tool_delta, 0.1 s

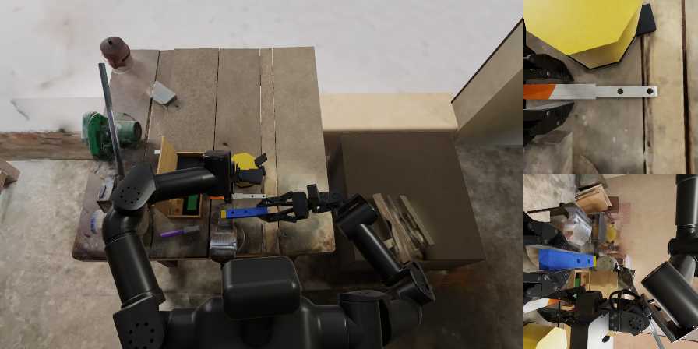R -7 1074 342, -98 19 -8, -8 0 100, 28. L -128 1214 450, 0 100 0, 0 0 -100, 32. Camera 1265, 0 91 41, 100 0 0

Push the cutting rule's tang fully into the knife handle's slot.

R500500500500500500472 L500500501500500500499
